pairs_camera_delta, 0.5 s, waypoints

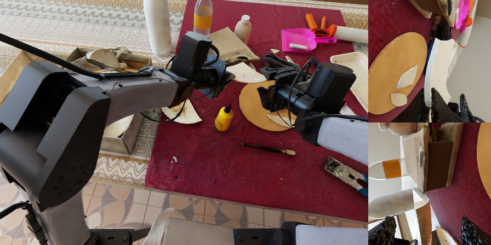R 228 -123 555, -32 -56 76, 10 78 62, 59. L 136 -134 561, 77 -17 62, 29 -76 -58, 8. Camera 561, 0 -45 -89

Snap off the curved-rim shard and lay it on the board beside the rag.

R: position x=+0 y=+0 z=+0 rotation rx=+0.1 ry=+0.0 rz=+0.0 grip=+1 | L: position x=+0 y=+2 z=+2 rotation rx=-0.4 ry=-0.4 rz=+0.1 grip=-8
